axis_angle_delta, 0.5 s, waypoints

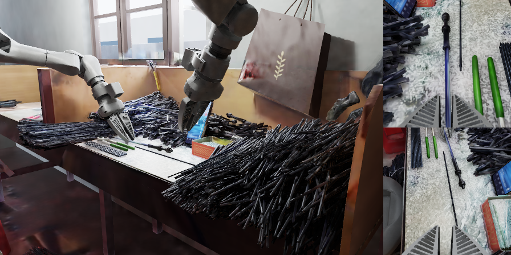R 564 -262 128, 7 53 -85, 99 -13 0, 17. L 610 87 20, 12 -60 -79, -99 -7 -9, 16. Camera -34 -857 314, 71 67 -22, 69 -72 0

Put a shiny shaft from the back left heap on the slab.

right position: 0.1 0.0 0.0; rotation: 0.28 0.90 -0.33 0.3; gripper: 1.8
left position: -1.6 1.9 6.2; rotation: -0.48 -0.79 0.37 0.1; gripper: 1.8
